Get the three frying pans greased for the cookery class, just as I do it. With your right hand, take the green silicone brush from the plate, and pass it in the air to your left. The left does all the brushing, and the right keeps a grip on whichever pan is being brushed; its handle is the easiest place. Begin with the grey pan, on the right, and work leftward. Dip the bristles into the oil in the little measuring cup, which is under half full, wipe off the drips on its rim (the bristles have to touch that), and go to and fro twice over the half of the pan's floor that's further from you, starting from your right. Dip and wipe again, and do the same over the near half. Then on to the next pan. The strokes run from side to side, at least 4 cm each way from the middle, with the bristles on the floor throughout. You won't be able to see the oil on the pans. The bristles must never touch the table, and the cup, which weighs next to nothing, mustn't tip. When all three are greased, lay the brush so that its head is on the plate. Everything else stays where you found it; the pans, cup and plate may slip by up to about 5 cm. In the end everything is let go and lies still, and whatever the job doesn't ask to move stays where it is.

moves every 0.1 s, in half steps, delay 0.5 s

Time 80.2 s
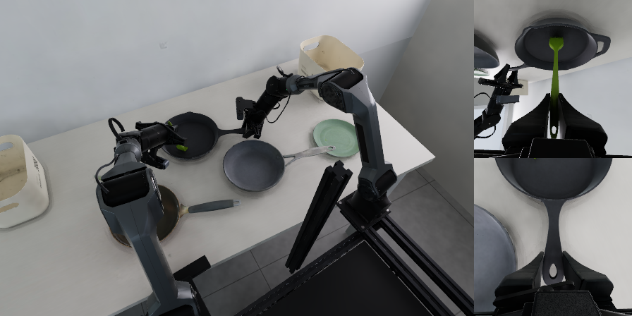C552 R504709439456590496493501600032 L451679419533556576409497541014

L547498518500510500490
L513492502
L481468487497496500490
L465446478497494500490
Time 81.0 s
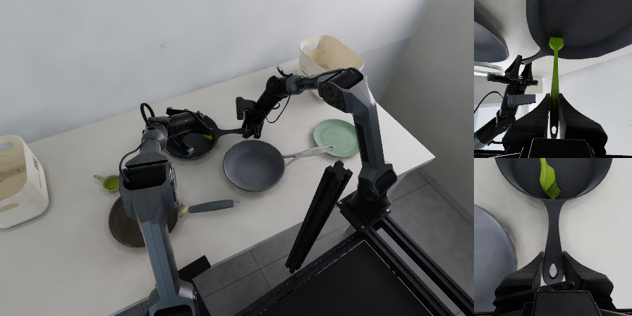C552 R504709439456590496493501600032 L470679429543554573415497552014

L438460450494490500490
R500500500500500500515 L430466444494488500490
R498500501500500500515 L431470441494486500490
R500500500500500500513 L433474441493486498490
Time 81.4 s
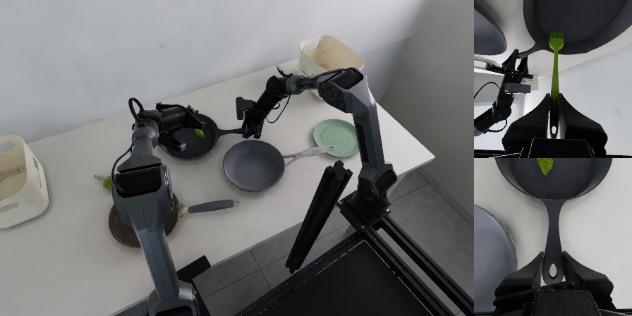C552 R504709439456590496493501600032 L463669426539554575412496548014

R510472496 L435480443493486498490
R522444495 L435486443493486498490
R532420491 L435490443494484500490
R533434493 L454494455494490500490
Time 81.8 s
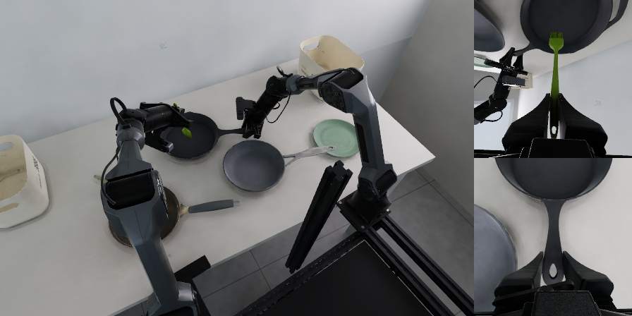C552 R504709439456590496493501600045 L452663420533555577409497541014

R514458467495500494500 L451496455494488500490
R493478443494500490500 L444498451494486500490
R480482425492500488500 L436498444493484498490
R470488413495498488513 L428498441493482498490
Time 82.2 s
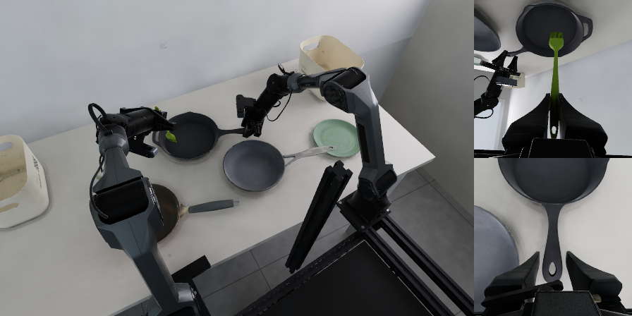C552 R505703439455589497492499600046 L440660412525557578405498532014

R470492413495500488513 L428498441493482498490
R469496416496500490507 L431500441494480500490
R472498416496500490500 L431504441494480500490
R473496417499502493500 L431506441494480500490
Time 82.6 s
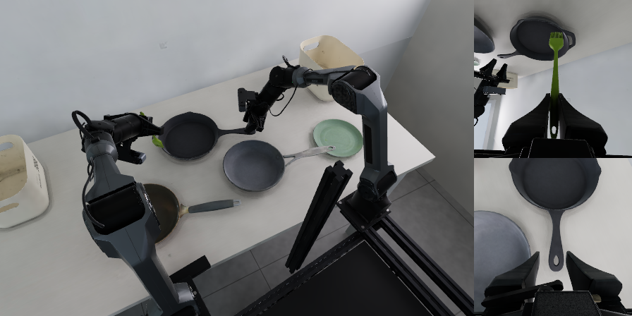C552 R504697434457590496493501600046 L430660406518559579403498524014

R473496420502502493500 L429508442494480500490
R475494422503502495500 L432514443496480498490
R477492422503502495500 L433520441496480498490
R479492420 L435524443497480500490
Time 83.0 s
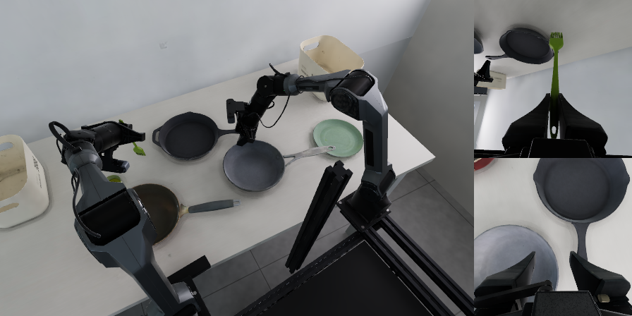C552 R498696419462592493492504600058 L418660398509560579401499513014

R482492421 L447522454497484500490
R483492419503502497500 L457520463500486500490
R486490420 L475514477500492500490
R488490418 L488510486
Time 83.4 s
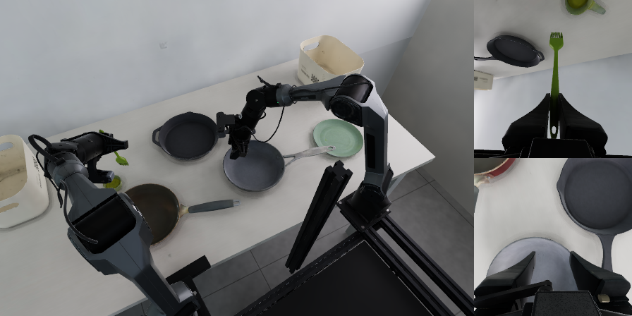C552 R492696405466594493492504600058 L406662390501562578400500501014

R492490420 L495506491
R493488419 L499508493
R496488425 L499506493
R498488433504500502500 L499506493
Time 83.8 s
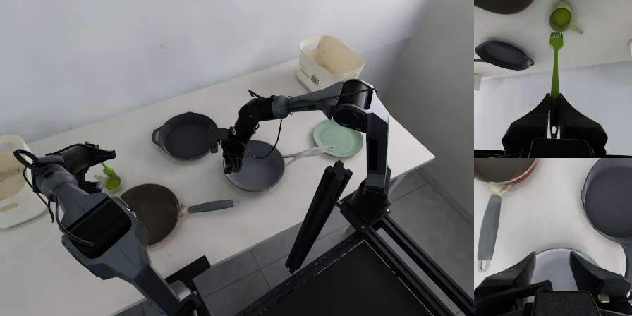C552 R488696391468594494492504600058 L398665384495563578400500493014

R500490448 L498506494
R502490459 L499504496
R502492466503502503500
R503492473
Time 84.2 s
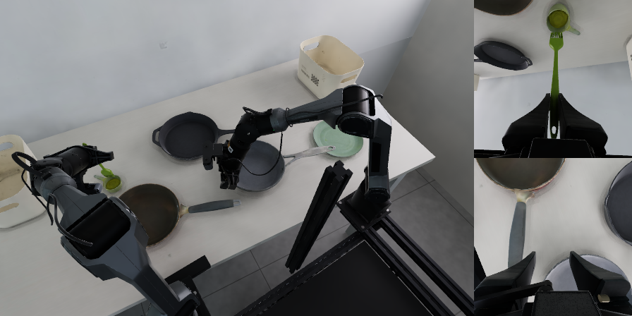C552 R486695377468595494492503600058 L398665384494562578400500493014

R503492479
R503492482
R504492489
R502492490
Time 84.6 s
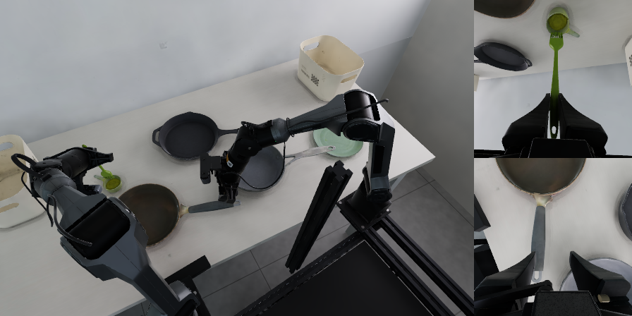C552 R486694367468595495492502600058 L398666383494563578400500493014

R502492490503500503500
R502492487
R503492492
R503494497
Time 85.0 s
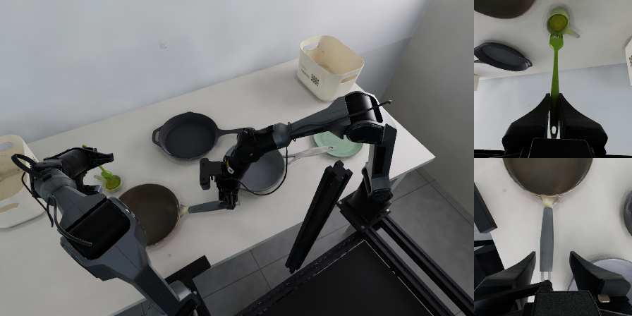C552 R486694364468595495492502600058 L398666383494563578400500492014

R503494503
R504494505
R504494505
R503494503
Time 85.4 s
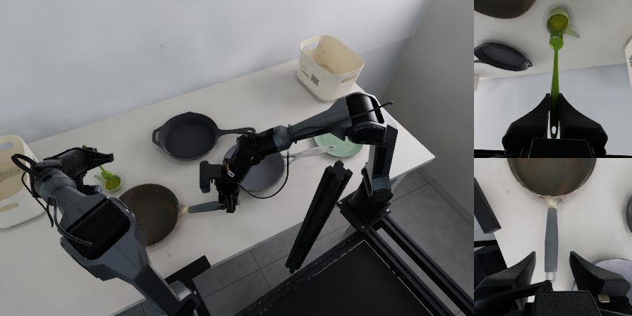C552 R486694362467594496492502600058 L398666383494563578400500492014

R501496504
hold
hold
hold
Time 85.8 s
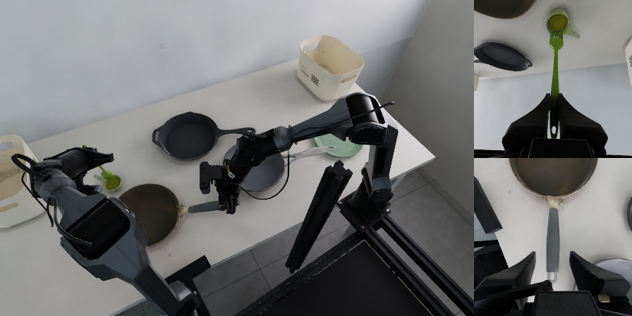C552 R486693362467594496492501600058 L398666383494563578400500492014

hold
R489526499 L499522498
R479552497 L497544497
R476566497 L497556500
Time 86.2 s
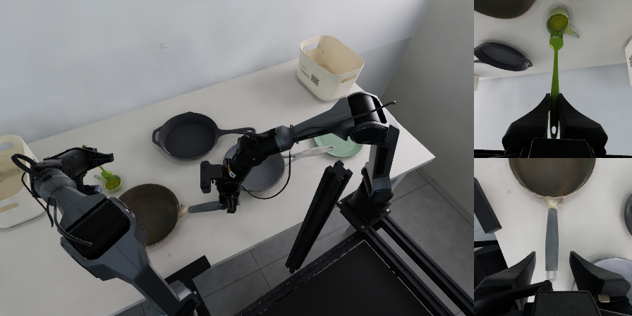C552 R486693362466594497492501600058 L398666383494563578400500493014

R478568496 L496560501
R483552496 L497548500
R486540496 L498536501
R490524498 L498522501
R493512498 L498512501
R495506497 L501496489500498500490
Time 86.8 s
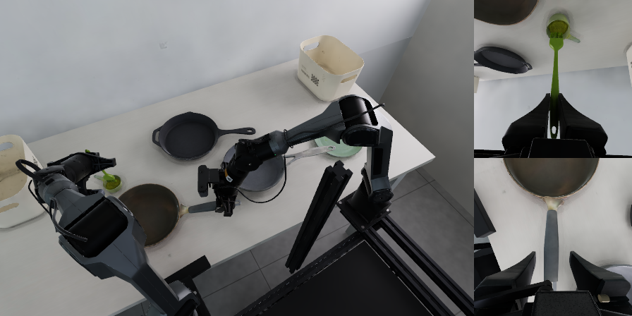C552 R483700362466594497492500600058 L398673383494563578400500493014

R495506497 L502484477
R495506497 L502480469500496500490
R495506497 L504474468500496500490
R497504497498500501460 L508480472
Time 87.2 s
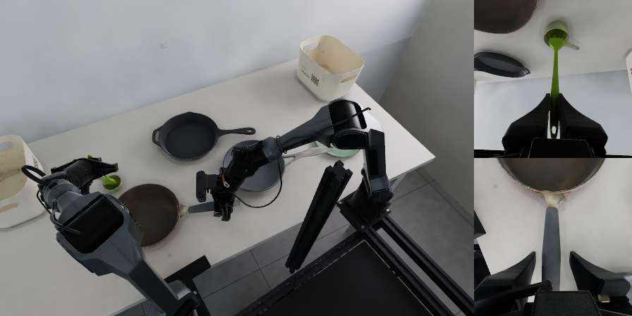C552 R482705362466594497492500600058 L397677382493562578400500492014

R499502498498500501460 L510486478499498498490
R499502498498500501460 L511488482
R502502499500500500472 L511488485
R502502499500500500472 L508486482
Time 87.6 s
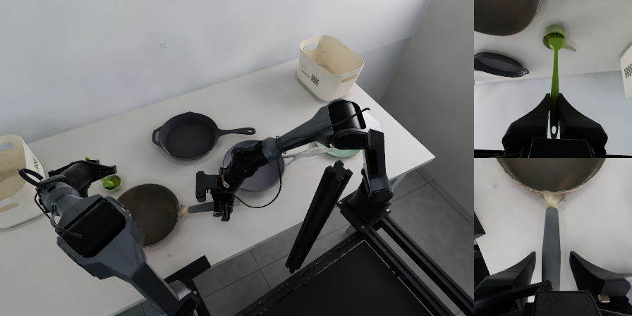C552 R482705362466594497492500600058 L396674379491562578401499489014

R502502499500500500472 L510484481500500497490
L527462482500504497490
L545442485500506497490
L558428484500510497490
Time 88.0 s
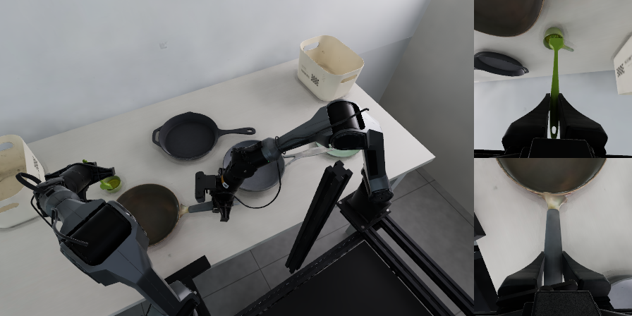C552 R481705362466594497492500600029 L397672376489563577401498487014

L548446488500508497490
L563474490497512497490
L580494495499516498490
L594504493497518500490
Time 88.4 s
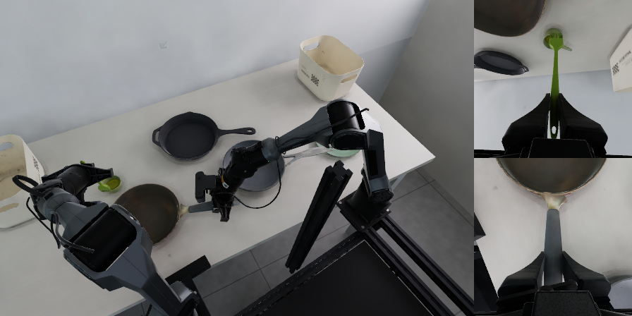C552 R481705362466594497492500600029 L398667373488562577401498486014

L598516492497520500490
L594522490498520501490
L586526489500518503490
L559518494501512502490
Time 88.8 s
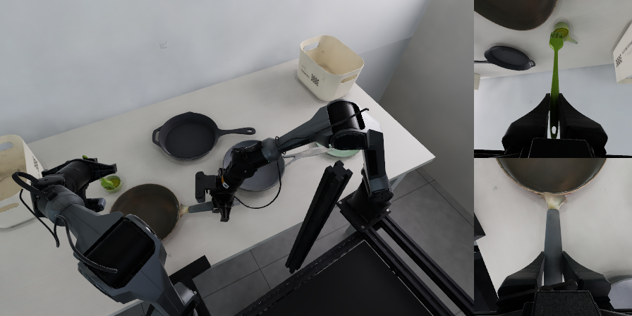C552 R481705362466594497492500600029 L406661370491562578401498490014

L549514495501510502490
L543512497500510503490
L546512498500510503490
L540512497500510503490
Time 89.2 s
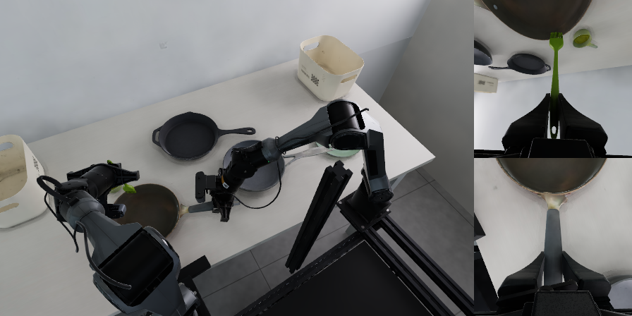C552 R481705362465594497492501600029 L422665368501563577400500501014

L534508497501508502490
L526506499503506503490
L523504499501506502490
L520504499
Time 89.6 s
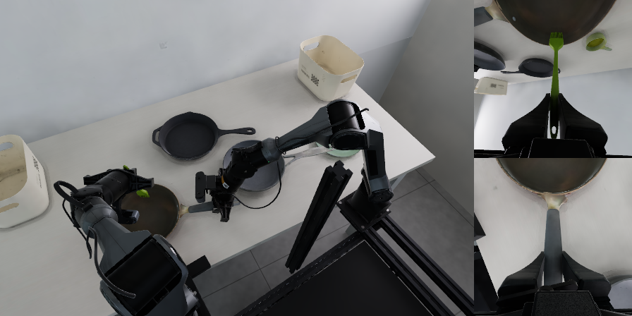C552 R481705362465594497493501600029 L430668367504564577400499506014

L520502499501506502490
L520504499
L520504499
L514500498
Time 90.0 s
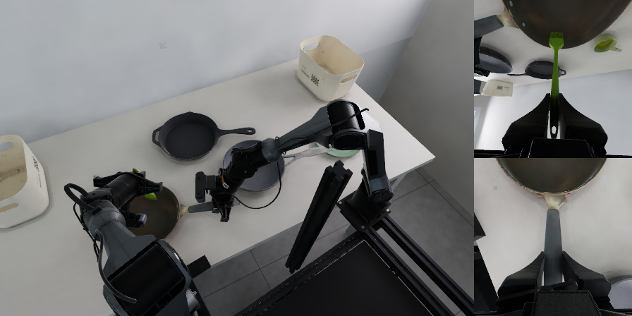C552 R481705362465594497493501600029 L434669367506563577400498510014

L508498501
L504496502
L504496502
L504496502
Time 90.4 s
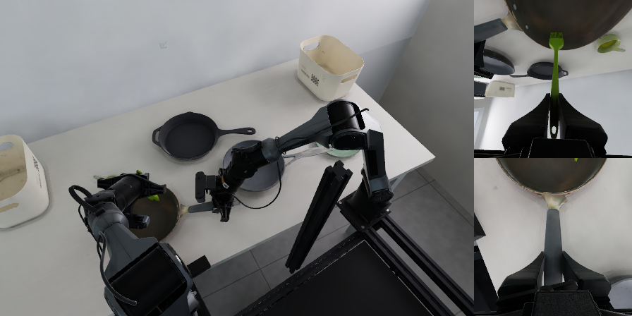C552 R481705362465594497493501600029 L436671366507563577401498511014

L504498502
L504498502
hold
hold
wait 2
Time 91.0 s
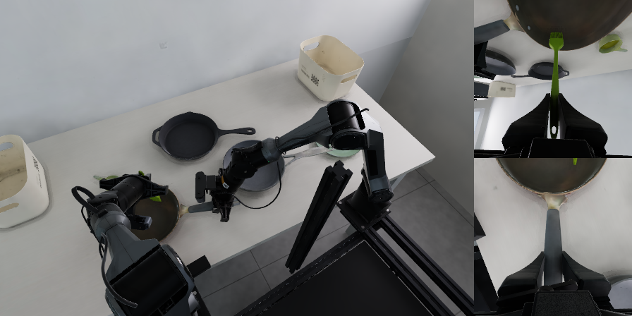C552 R481705362465594497493501600029 L437671366507563577401498511014

L500524500
L500548500500502500490
L500556500
L498554501
L473536484497490500490
L446522468497478500490
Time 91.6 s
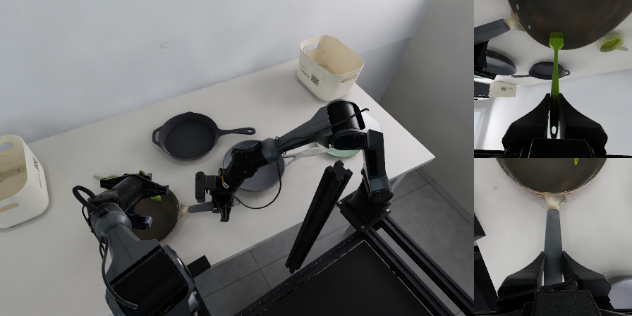C552 R481705362465594497493501600029 L437671366507563577401497512014

L440516462496476498490
L434512457497472497490
L428506454499472498490
L437504457500474500490
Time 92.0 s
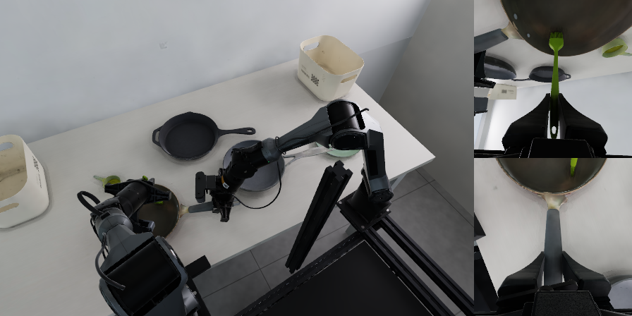C552 R481705362465594497493501600029 L437677366507562578401496513014

L435502456500474500490
L432502455500474500490
L437500457499474498490
L487500491500494500490
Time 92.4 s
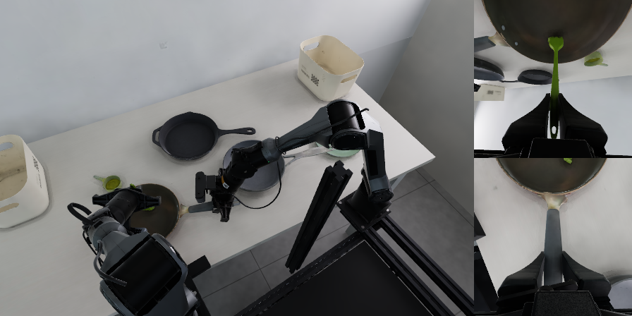C552 R481705362465594497493501600029 L426679359495563577400497497014

L533500519500514500490
L554500535500522500490
L567500540500526497490
L569502541500528497490
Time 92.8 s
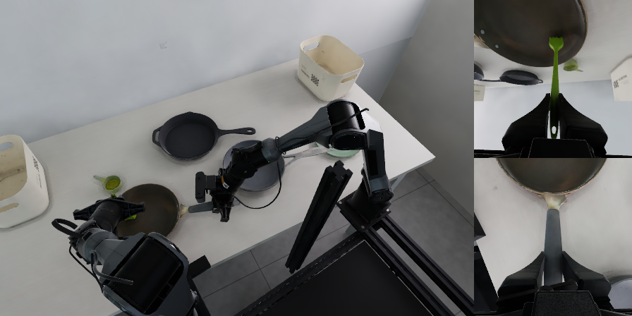C552 R481705362465594497493501600029 L415679352483564575402496481014

L571502542500528497490
L571502542499530498490
L573502545500532497490
L574502549500532497490
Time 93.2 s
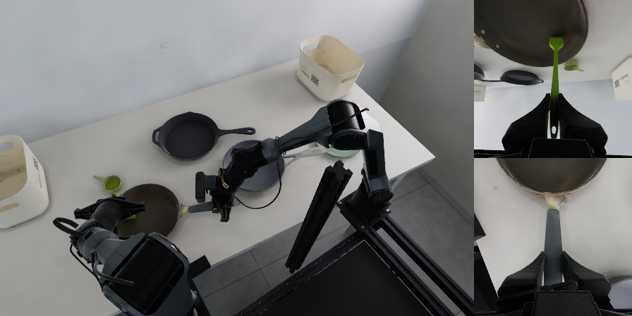C552 R481705362465594497493501600029 L421679356489563577401496489014

L568504545500530497490
L517504514499508498490
L469504482499488498490
L446504468499478498490
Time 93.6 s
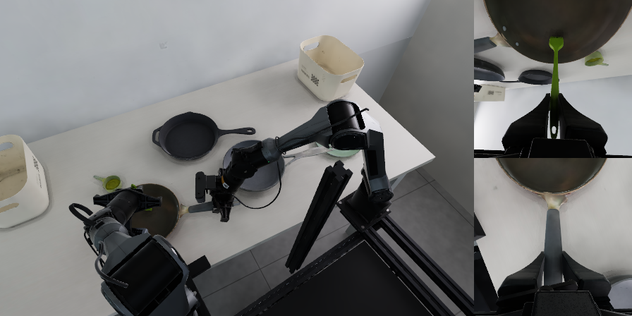C552 R481705362465594497493501600029 L433679363502563578400496506014

L436504460499474498490
L437504457499474498490
L432502455499472498490
L434502454499472498490
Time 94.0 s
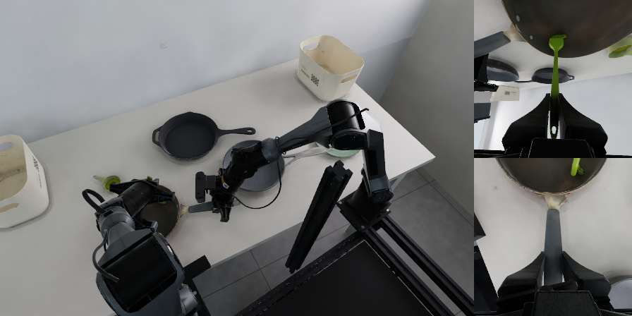C552 R481705362465594497493501600029 L437679366507563577401496512014

L430502452499472498490
L427504449500472497490
L434504454500474497490
L487504488500494497490
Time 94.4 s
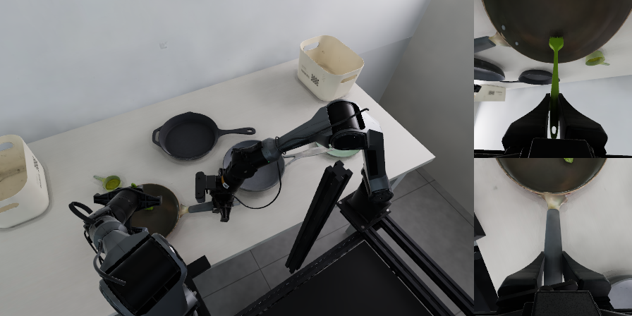C552 R481705362465594497493501600029 L427679360496563577400496498014

L537504521500514497490
L560504536500524497490
L569504541500528497490
L572502541500528497490
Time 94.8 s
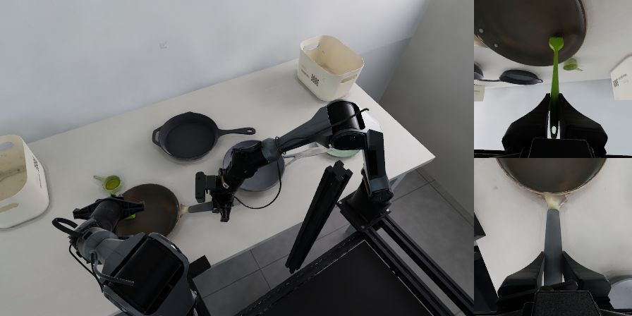C552 R481705362465594497493501600029 L415679352482563575402496480014

L573502542500530497490
L573502542500530497490
L575502547500532497490
L577502550500532497490
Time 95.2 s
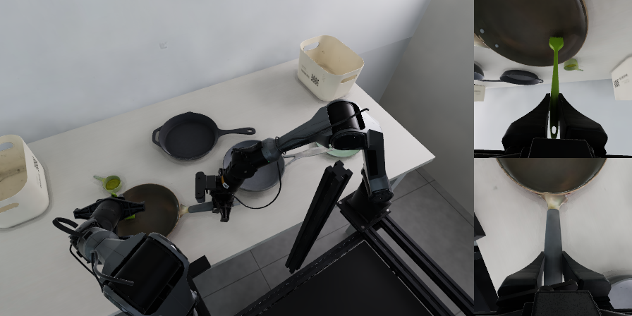C552 R481705362465594497493501600029 L421679356489563577401496489014

L569502546500530497490
L538496525499516498490
L508490509
L491468502497498497490
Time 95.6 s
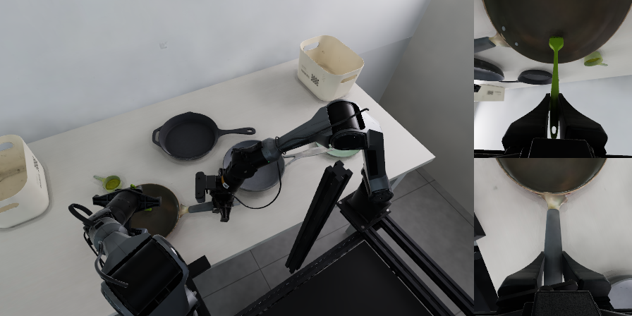C552 R481705362465594497493501600029 L433679363502563578400496505014

L486444502
L461420513500492497490
L436410521502488496490
L422426523500486494490
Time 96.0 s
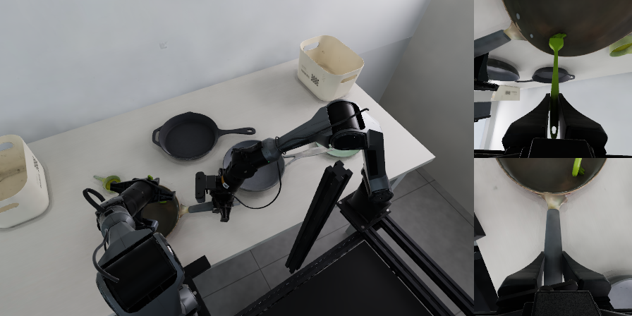C552 R481705362465594497493501600029 L440678368510563577401496517014

L420448521499486493490
L425472520496488493490
L423490521496488493490
L420498524496488493490
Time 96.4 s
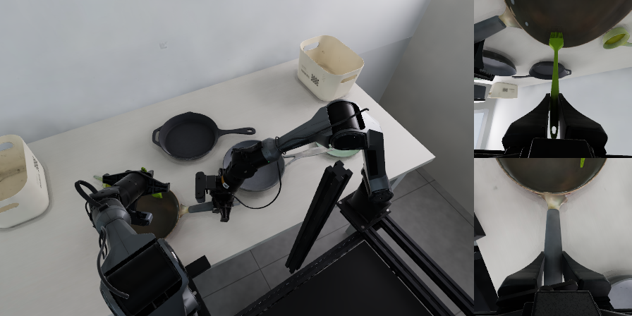C552 R481705362465594497493501600029 L435667370507562578401496512014

L417504524496488493490
L422514525496490495490
L430522520496490495490
L442526518496492495490
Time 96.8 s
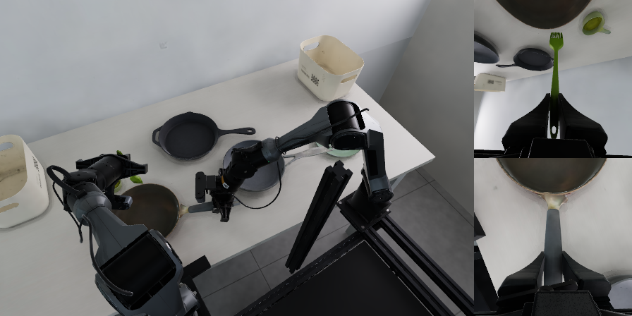C552 R481705362465594497493501600029 L421658375501561579400496504014

L449526515497492497490
L457520511497494497490
L464518507
L468516506499494498490
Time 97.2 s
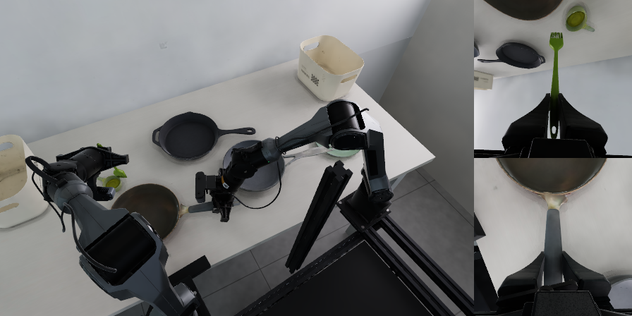C552 R481705362465594497493501600029 L409659379497561579400498498014

L473516505
L474516507
L473514505
L473514505500496500490
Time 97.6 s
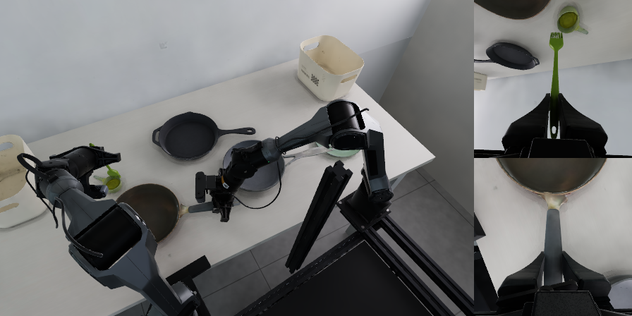C552 R481705362465594497493501600029 L403662381496562578400500495014

L474512504
L481508503
L486506502
L487504500
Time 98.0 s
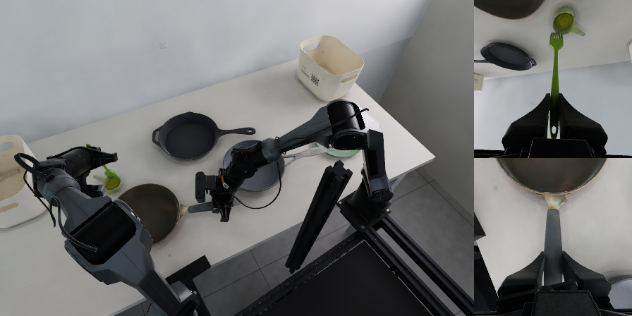C552 R481705362465594497493501600029 L400664382496563578400500494014

L487504500
L489504499
L492504499
L494504500
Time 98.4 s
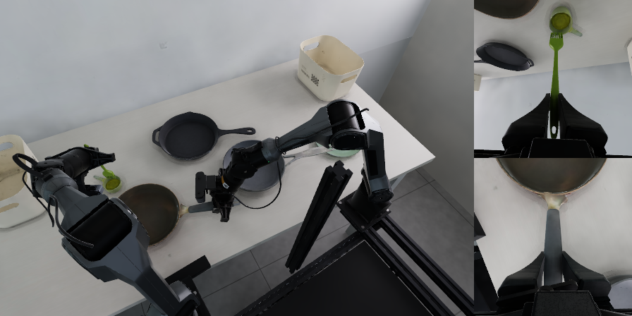C552 R481705362465594497493501600029 L399665383495563578400500494014

hold
hold
hold
hold
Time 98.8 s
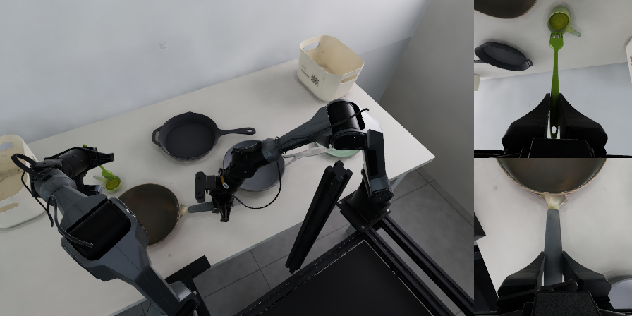C552 R481705362465594497493501600029 L398666383495563578400500493014

L499522498
L497544497500498500490
L499558496
L502564496
L502550496
L505538496
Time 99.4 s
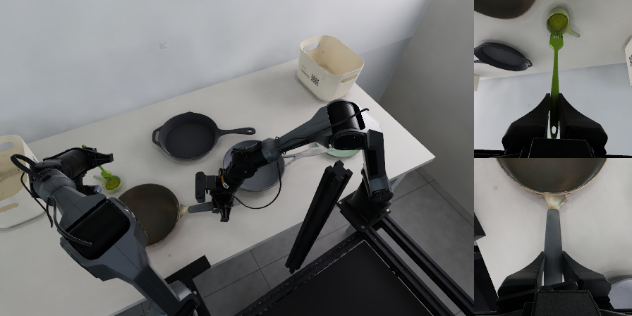C552 R481705362465594497493501600029 L397666383494562578400500493014

L505522496
L505512496
L507496486
L508486475499498498490
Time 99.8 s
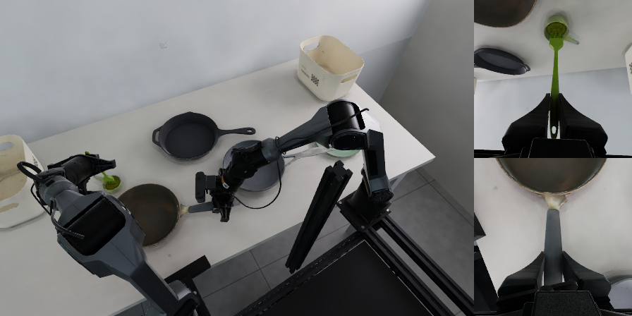C552 R481705362465594497493501600029 L397675383493562578400500492014

L511482467
L515478463499498498490
L515482468
L517486474500500497490
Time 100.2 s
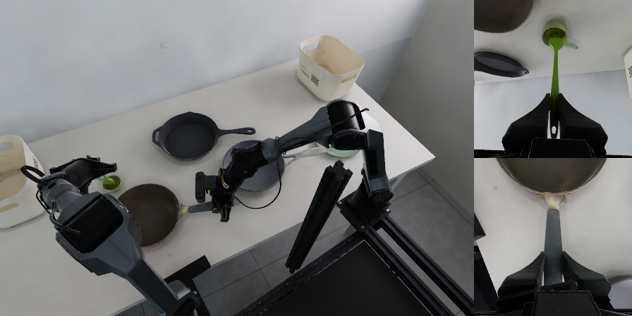C552 R481705362465594497493501600029 L396676382492562578400499491014

L519488479
L520490480499500496490
L518486481
L517484480
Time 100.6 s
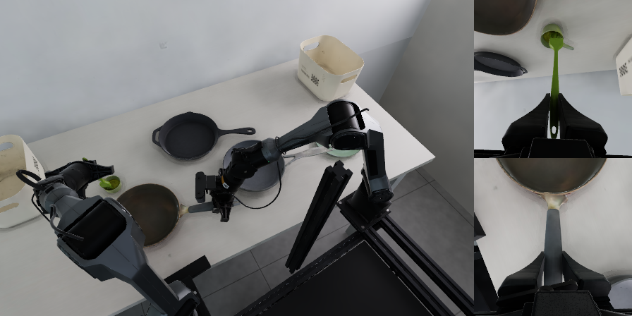C552 R481705362465594497493501600029 L395674378489562577401498488014

L540450470
L564416464500508497490
L588432464499512498490
L599468465497514497490
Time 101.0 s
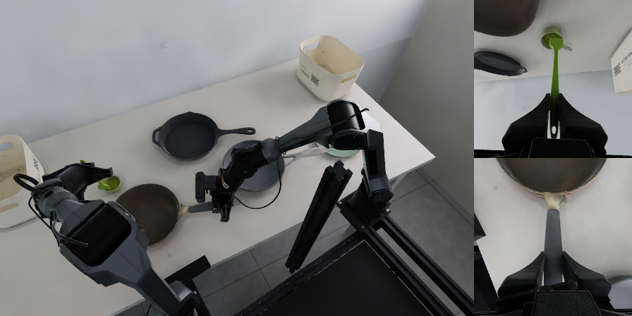C552 R481705362465594497493501600029 L396672375488562577401498486014

L599500468495514497490
L600518469495514497490
L600522469496514498490
L597524469497514500490
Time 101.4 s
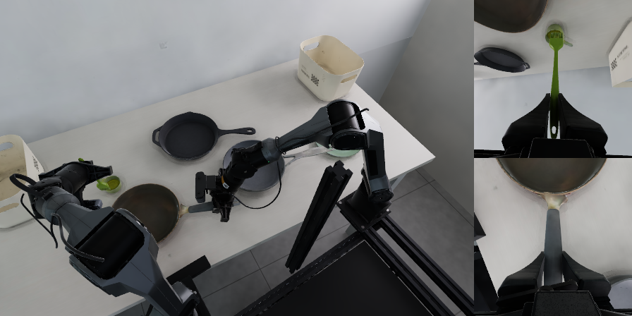C552 R481705362465594497493501600029 L401661370488561578401497487014

L593524470497516503490
L591522471500516503490
L589522471498516504490
L589524471498516504490
